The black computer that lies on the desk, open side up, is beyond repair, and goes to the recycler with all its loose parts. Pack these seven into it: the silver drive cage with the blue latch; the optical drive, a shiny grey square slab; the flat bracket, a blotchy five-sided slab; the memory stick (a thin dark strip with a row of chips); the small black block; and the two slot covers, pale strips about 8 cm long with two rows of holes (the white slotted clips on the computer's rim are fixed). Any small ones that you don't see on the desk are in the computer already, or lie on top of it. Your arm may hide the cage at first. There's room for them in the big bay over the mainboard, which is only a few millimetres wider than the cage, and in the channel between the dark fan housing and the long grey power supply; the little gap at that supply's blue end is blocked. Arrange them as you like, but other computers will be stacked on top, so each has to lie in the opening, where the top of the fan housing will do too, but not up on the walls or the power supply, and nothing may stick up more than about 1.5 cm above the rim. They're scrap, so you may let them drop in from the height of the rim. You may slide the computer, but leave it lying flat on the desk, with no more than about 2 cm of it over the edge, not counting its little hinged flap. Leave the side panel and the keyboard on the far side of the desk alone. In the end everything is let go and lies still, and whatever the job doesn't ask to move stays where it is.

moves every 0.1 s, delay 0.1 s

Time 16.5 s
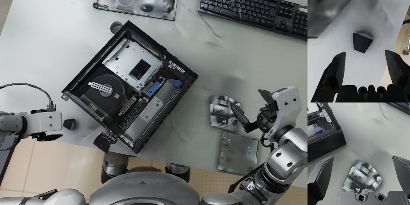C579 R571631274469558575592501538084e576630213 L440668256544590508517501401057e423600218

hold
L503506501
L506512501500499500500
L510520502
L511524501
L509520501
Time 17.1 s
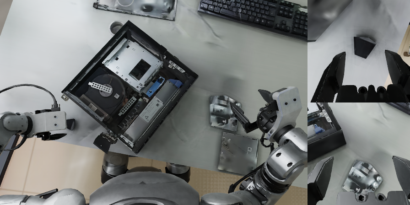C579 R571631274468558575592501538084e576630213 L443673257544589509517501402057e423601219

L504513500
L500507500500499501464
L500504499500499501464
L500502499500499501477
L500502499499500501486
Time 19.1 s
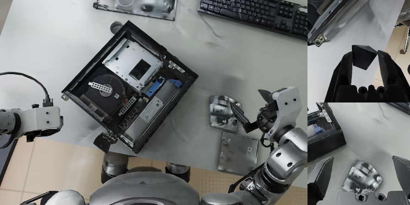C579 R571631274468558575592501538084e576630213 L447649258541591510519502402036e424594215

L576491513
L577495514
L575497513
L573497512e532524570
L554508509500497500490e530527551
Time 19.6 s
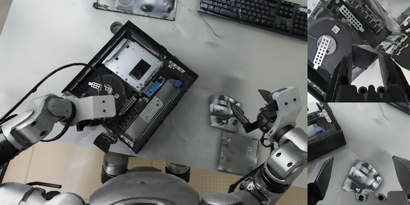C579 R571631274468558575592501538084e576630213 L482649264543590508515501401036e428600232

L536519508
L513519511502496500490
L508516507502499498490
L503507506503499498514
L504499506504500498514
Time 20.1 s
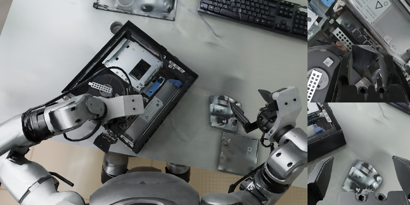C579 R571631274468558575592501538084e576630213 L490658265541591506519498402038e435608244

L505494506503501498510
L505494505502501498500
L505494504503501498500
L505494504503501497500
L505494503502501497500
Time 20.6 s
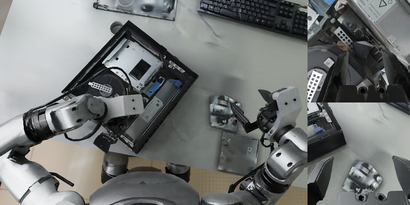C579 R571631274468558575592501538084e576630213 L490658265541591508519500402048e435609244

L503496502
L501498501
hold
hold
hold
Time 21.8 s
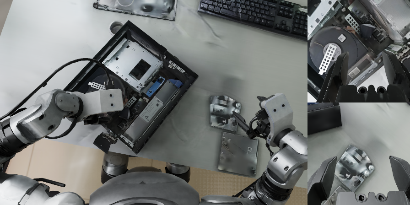C579 R577641268476571566582479553072e576629204 L475644266545589509517501402048e428600232

R515527483495479471489 L431496501500511496500
R515527485496479471493 L428496502500511496500
R518528483496480470489 L429496502501510496500
R519528483495480469492 L429496502501508496500
R518527483495481470490 L445497501501506497500
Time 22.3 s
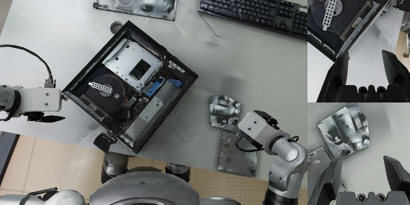C579 R584654259492584553547456576055e577623193 L444642266551586502503501400048e424597221

R518526484495482472494 L461499501501503498500
R513519488497487479495 L480499499
R510513492498491485500 L490504495497499498500
R506506496499495492500 L496509492495498498500
R503503498499498496500 L499504497498498498500
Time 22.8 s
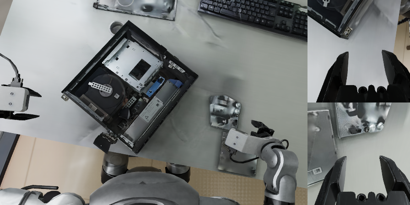C579 R589662255507586550518450585047e576621188 L435641267552585501498502400048e425597225

R502501498 L500503498
R502500499
R502499499
R502499499
hold
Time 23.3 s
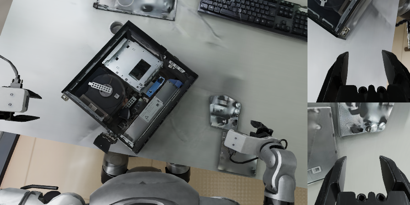C579 R589662255508587549516451585047e576621188 L435642266553585501499501400048e425597225

R502499500
hold
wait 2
R503505503
R507509507
R506525508
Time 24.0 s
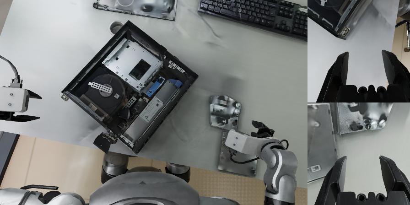C579 R591663255509587549517450585047e576622189 L435642266553585501500501400048e425597225

R504536510
R501533506
R500524501
R497512492
R495505487
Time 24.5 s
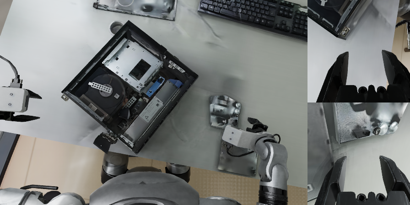C579 R592673258509587549517450585047e576624191 L435642266553585501500501400048e425597225

R493501480
R492499475
R493499478
R493499484
R495498490
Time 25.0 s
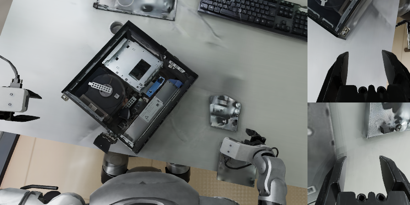C579 R591674248509587548517451585047e573622185 L435642266553585501500501400048e425597225

R495499491
R496482492
R495465492
R487464473511502499500
R481472456522504497500
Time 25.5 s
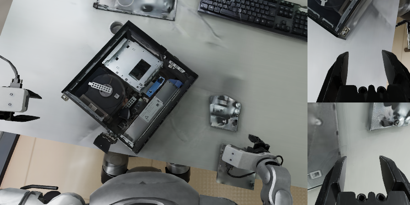C579 R589665241511586551518448584047e566617176 L435642266553585501500501400048e425597225

R477481441527505494500
R475482442528502491500
R472487437528502492500
R470490434527501493500
R474503446526501495500
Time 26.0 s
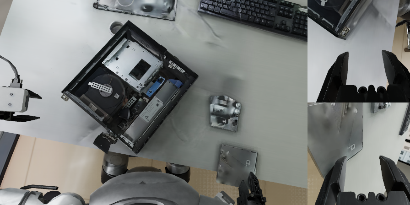C579 R581658213527554580515416552047e541611162 L435642266553585501500501400048e425597225

R480515458524501496500
R489534478522501496500
R494545491520501495500
R496540496514501496500
R495530492507502498500
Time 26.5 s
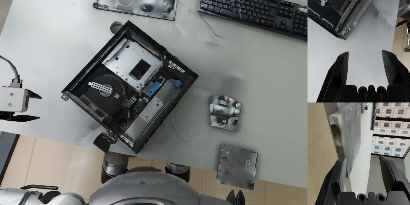C579 R578670207530518594506402517047e539622166 L435642266553585501500501400048e425597225

R494516490
R495508493
R495504494
R495503496
R495503496
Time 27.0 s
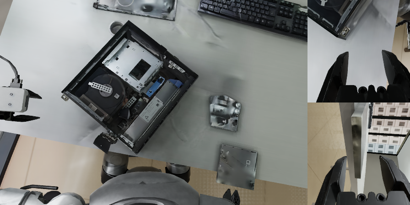C579 R577674206531515594505401514047e543627170 L435642266553585501500501400048e425597225

R495503497
R496502497
R498501497e502496498
R499500498e503497498
hold
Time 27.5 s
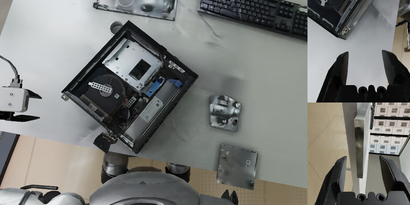C579 R576674205530517594506401516047e542627169 L435642266553585501500501400048e425597225

hold
hold
hold
hold
hold
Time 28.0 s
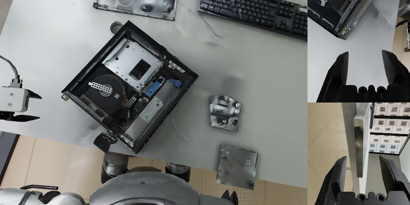C579 R576674205531517594507401515047e543627169 L435642266553585501500501400048e425597225

R503502506
R505503512
R509504524
R512504532
R511503529
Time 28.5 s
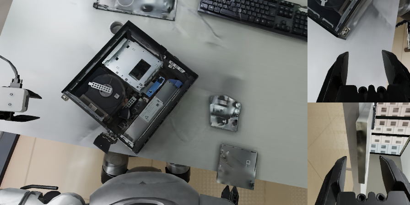C579 R578676210531518594507402517047e543628170 L435642266553585501500501400048e425597225

R508502521
R505491511500500500482
R502479505501500500482
R501480503502500499462
R501488505503499499470
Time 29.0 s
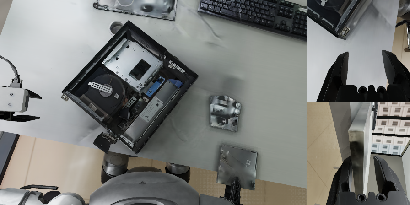C579 R580673215531519593507402518016e542627170 L435642266553585501500501400048e425597225

R502495504502500499485e504498499
R501499502501500500487
R500499502501500500487
R500499502501500500487
hold
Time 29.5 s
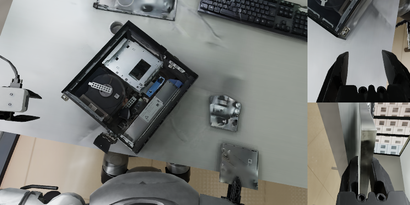C579 R580672216531518593507402516014e542626168 L435642266553585501500501400048e425597225

hold
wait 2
R501485504
R502472506
R503454521501497500490
R505446536501494499490
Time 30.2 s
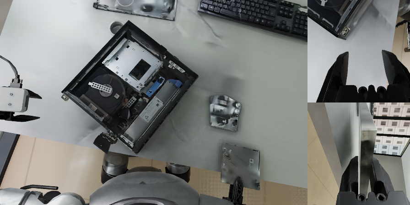C579 R581665218530520593508402519014e543623167 L435642266553585501500501400048e425597225

R503448556500488500490
R502455567499484500490
R496460570499482500490
R493463567499484500490
R482467561497482500490
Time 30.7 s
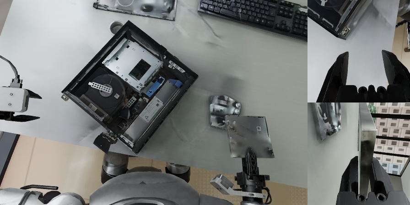C579 R579647245506524597502403524014e553620169 L435642266553585501500501400048e425597225

R474470558496479500490
R460473553495476499490
R451476551495475500490
R442481546494474500490
R438484543493474500490
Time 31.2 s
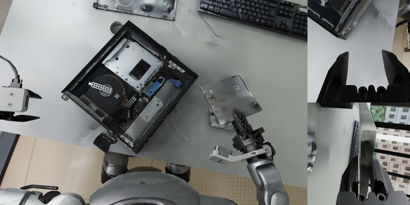C579 R561637269470533589489406531014e572622185 L435642266553585501500501400048e425597225

R436489539493478498490
R435493537492482497490
R434499534492487495490
R433504533492490493490
R433506532493492491490
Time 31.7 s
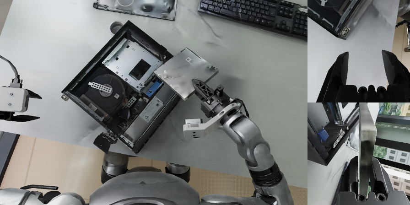C579 R530632286446543573474410534014e577624216 L435642266553585501500501400048e425597225

R433507533493492490490
R437507533494493490490
R440506533495493490490
R458503528498496491490
R471500522500498493490
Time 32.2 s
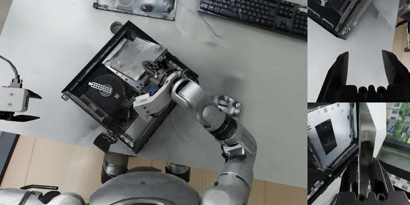C579 R500636298442557558458418539014e562626243 L435642266553585501500501400048e425597225

R489495515502500496490
R494488510504500499490
R499486507505501500490
R498484506506500501490
R497483507506500501490
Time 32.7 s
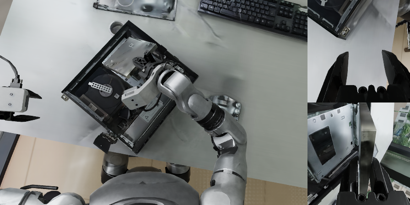C579 R498639300445562556455421542014e557624248 L435642266553585501500501400048e425597225

R497483507506500501490
R498486506505500501490
R500492504503501501490
R500495502
R500497501
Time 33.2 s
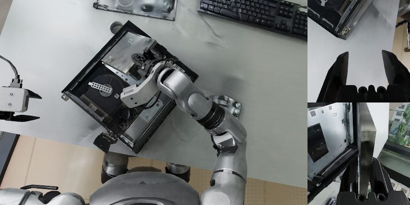C579 R498635301445559559455419538014e557623249 L435642266553585501500501400048e425597225

R499498500
hold
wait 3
R501505500500499500490
R502510500
R504522499500498500490
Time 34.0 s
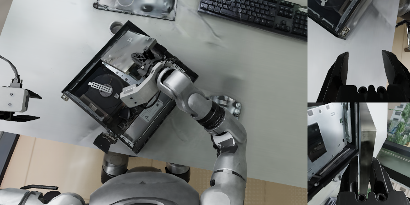C579 R497635301443557559456418537014e557624248 L435642266553585501500501400048e425597225

R507531499500497500490
R505528498
R502520499
R498508501495499494514
R496503502490500489514
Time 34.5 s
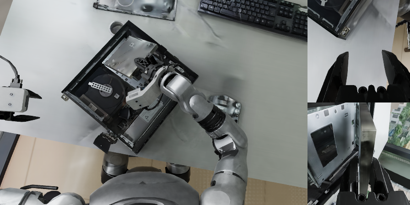C579 R499643302443558558454419536015e558626246 L435642266553585501500501400048e425597225

R504508495488500486518
R515521486487501487508
R522526480491501491506
R523523479495500496500
R521513479497499499500
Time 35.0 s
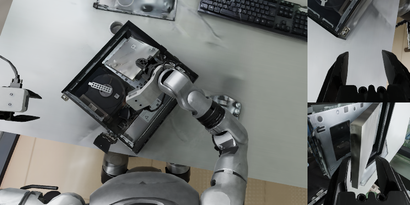C579 R504648298453572551443431545035e559624247 L435642266553585501500501400048e425597225

R519502481
R511498488
R504502492
R501504495
R502506496
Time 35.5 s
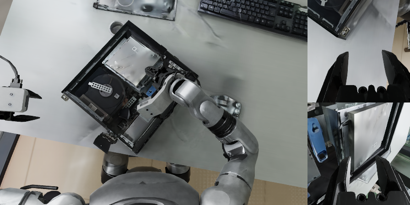C579 R509647294452571551443430544035e564625242 L435642266553585501500501400048e425597225

R502506496
R502506496497500499500
R502505497
R502504498
R501502499
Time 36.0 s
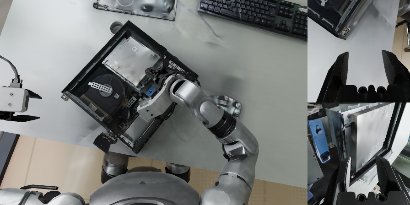C579 R509648293452572550443431545035e565625242 L435642266553585501500501400048e425597225

hold
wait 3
R515494489499499496500
R530488478498497493500
R550487480497493487500
R558490488496490484500
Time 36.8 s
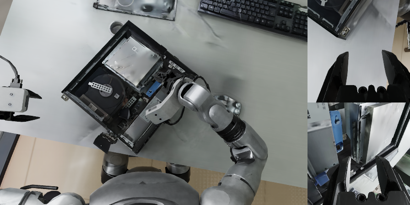C579 R520647288459578547435439546035e570621239 L435642266553585501500501400048e425597225

R566496497494488482505
R570500502493488482505
R573503504493488481506
R574506504493489481500
R569519500493489480500
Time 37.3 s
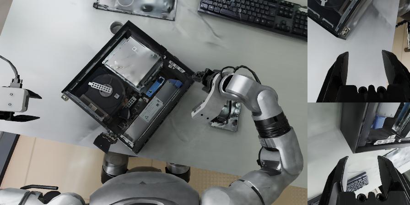C579 R551646290478591534414465536043e578610236 L435642266553585501500501400048e425597225

R567530498492490479500
R558543493492491479500
R552550490492492479500
R540542491494494483500
R531530494496496487500
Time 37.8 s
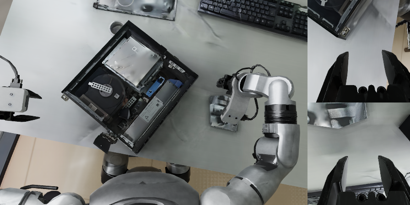C579 R573662289499597524403493525043e576610239 L435642266553585501500501400048e425597225

R519515496498498493500
R510507498499499496500
R506502498
R505501498
R503501499
